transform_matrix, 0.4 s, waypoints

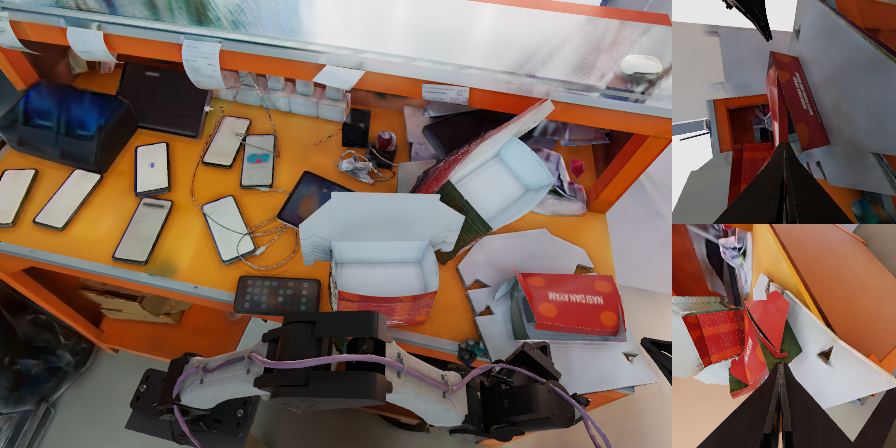R 262 -445 74, 63 58 -52, -37 -36 -85, 0. L 203 -252 97, 80 -51 -33, -26 20 -94, 0. Camera -97 37 812, 54 12 -83, 22 -97 0
right matrix: 0.683 -0.372 0.628 0.262 -0.730 -0.363 0.578 -0.445 0.013 -0.854 -0.520 0.074; gripper: 0.000
left matrix: -0.544 -0.262 0.797 0.203 -0.839 0.199 -0.507 -0.252 -0.025 -0.944 -0.328 0.097; gripper: 0.000

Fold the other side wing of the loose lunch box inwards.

right matrix: 0.683 -0.396 0.614 0.261 -0.730 -0.359 0.582 -0.441 -0.010 -0.845 -0.534 0.049
